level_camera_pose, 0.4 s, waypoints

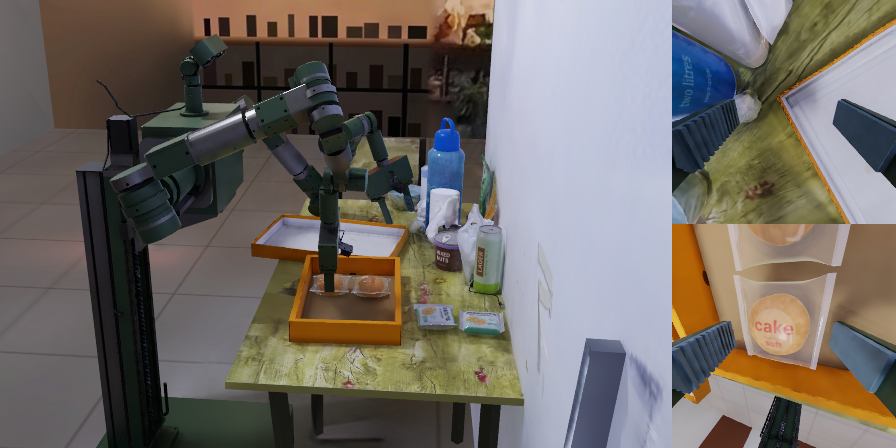R -13 778 1768, 1 96 28, -5 28 -96, 86. L 184 755 2158, 32 94 -7, -72 20 -66, 86. Camera 835, 0 34 94, 100 0 0
R497694692501596528495528404086 L546689790532594493428520434086

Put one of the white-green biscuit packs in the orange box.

R507684685502596528494528404086
